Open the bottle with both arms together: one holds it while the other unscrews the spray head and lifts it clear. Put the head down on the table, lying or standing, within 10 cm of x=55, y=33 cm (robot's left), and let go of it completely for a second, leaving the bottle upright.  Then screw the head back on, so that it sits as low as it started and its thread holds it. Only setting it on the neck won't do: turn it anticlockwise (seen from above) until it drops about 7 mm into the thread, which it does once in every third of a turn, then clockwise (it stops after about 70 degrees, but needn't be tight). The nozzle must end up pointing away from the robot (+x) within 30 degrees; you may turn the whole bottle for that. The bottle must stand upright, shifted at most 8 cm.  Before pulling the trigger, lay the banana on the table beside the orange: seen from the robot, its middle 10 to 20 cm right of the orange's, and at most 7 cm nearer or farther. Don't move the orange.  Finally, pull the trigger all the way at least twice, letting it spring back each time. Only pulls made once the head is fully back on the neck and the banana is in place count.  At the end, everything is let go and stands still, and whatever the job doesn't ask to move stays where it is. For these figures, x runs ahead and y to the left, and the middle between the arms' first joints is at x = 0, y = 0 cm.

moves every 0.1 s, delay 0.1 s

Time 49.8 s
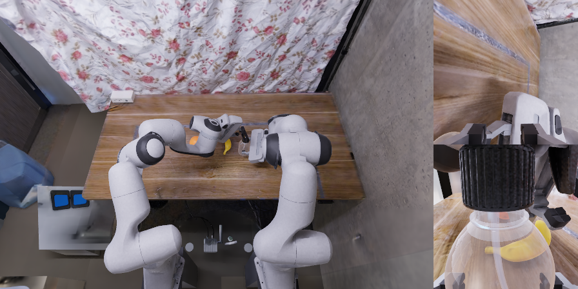C558 R529798434409538515517501599058e563680359 L526786448586550512549413507027e426698366

L501500495
L501500496
L501499495
L502499493
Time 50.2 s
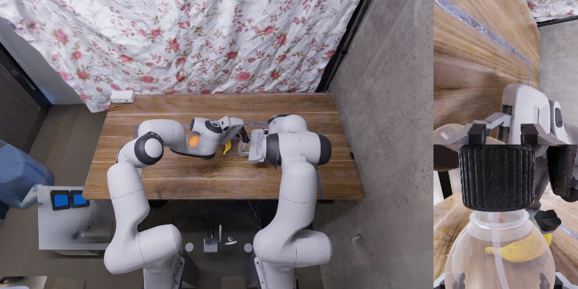C558 R529798434409538515516501599058e563680359 L527786445586550512549413507027e425697365

L502499494
L501500496
L500499498
hold
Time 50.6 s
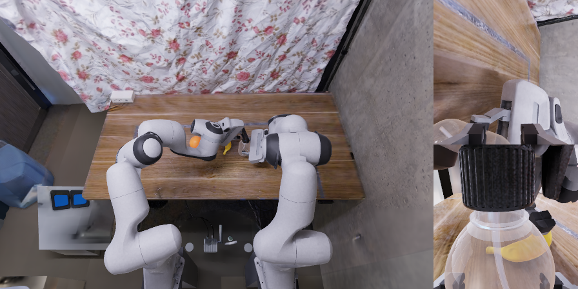C558 R529798433408537515516500599058e563680359 L528786444586550513549413508027e425697365

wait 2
L498499511
L494499523
L484486522
L477475512
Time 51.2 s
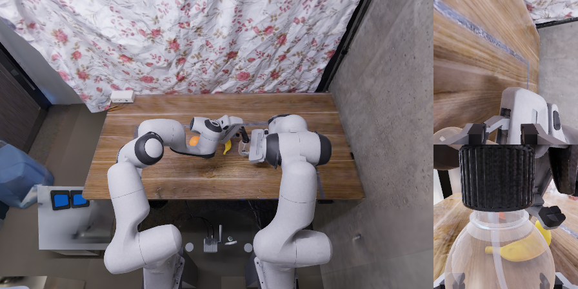C558 R530798434409538515516501599058e563680359 L525784450586549513549413507027e424695364

L469462499
L466457496
L479475497
L493493498
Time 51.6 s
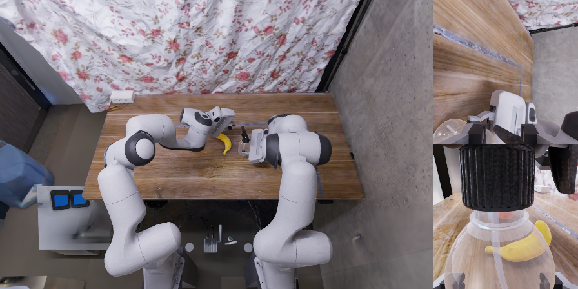C558 R529798434409538515516501599058e563680359 L515770449586550513549413507027e420686359

L504506501
L502503503
L498499505
L498499503
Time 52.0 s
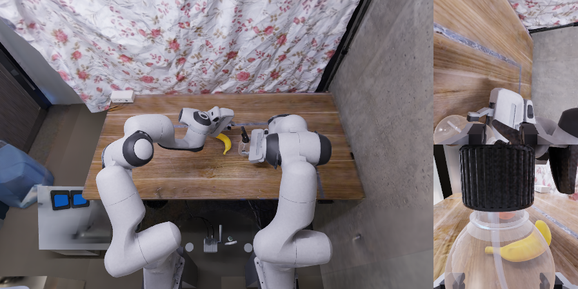C558 R529798434409538515516501599058e563680359 L515770448586550513549413507027e419685358

hold
hold
hold
R500501500500500500521
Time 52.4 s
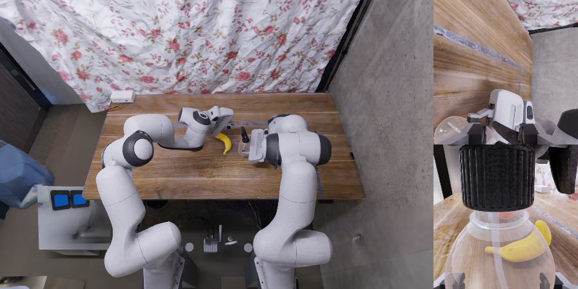C558 R529798434409538515516501599058e563680359 L514770449586550513549413507027e419685358

R500501500500500500521
R500501500500500500521
R500500500500500500505
hold
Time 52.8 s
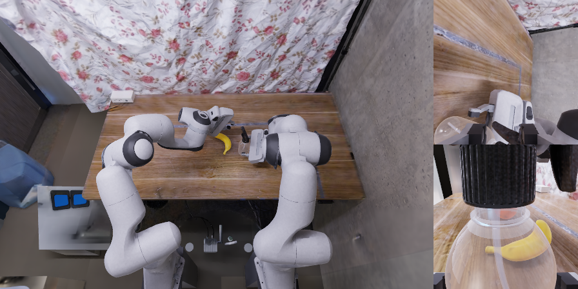C558 R529798434409538515516501599079e563680359 L514770449586550513549413507027e419685358

hold
hold
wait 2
R514494498
R525490496
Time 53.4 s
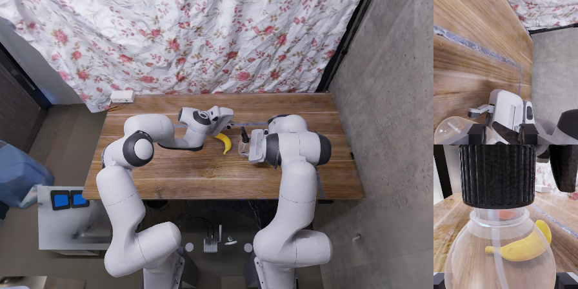C558 R530798434409538515517501599077e563680358 L514770449586550513549413507027e419685358

R523489495
R517492495
R511496496
R515494496
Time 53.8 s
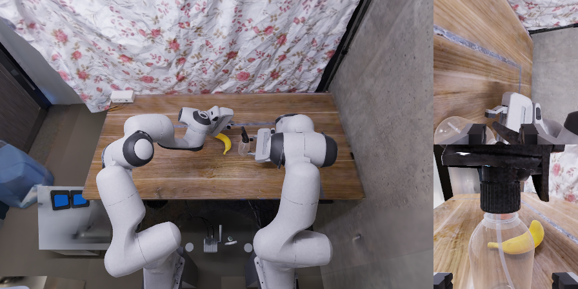C558 R538794433409538515517500599077e566678357 L514770449586550513549413507027e419685358

R515493496
R510495496
R506497498
R506497498
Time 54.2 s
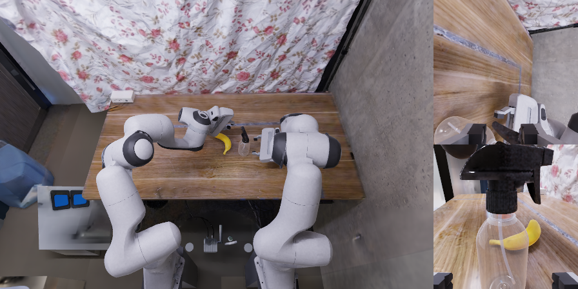C558 R543792432409538515517500599077e568677356 L514770449586550513549413507027e419685358

R508497498
R508497497
R507497497
R504498498
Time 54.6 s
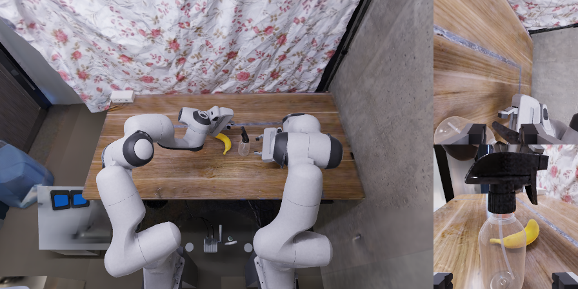C558 R546791431409538515517500599077e569676355 L514770449586550513549413507027e419685358

R501499499
hold
hold
hold
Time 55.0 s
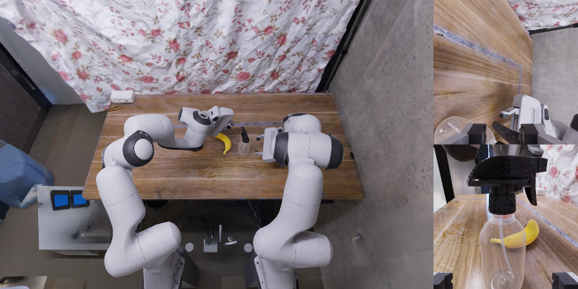C558 R547791431409538515517501599077e569676355 L514770449586550513549413507027e419685358

hold
hold
hold
hold
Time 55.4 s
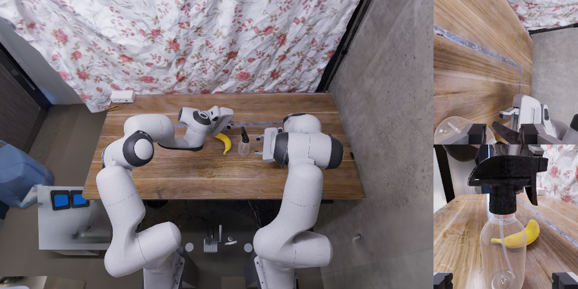C558 R546791431409538515517501599077e569676355 L514770449586550513549413507027e419685358

hold
hold
hold
hold
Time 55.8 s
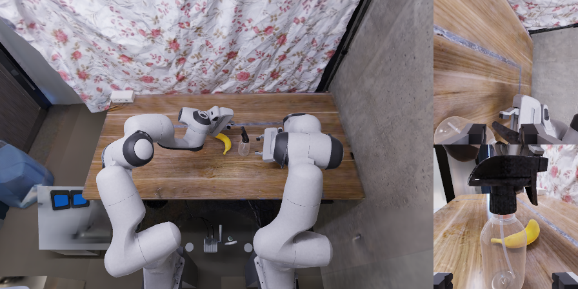C558 R546791431409538515516501599077e569676355 L514770449586550513549413507027e419685358

hold
hold
hold
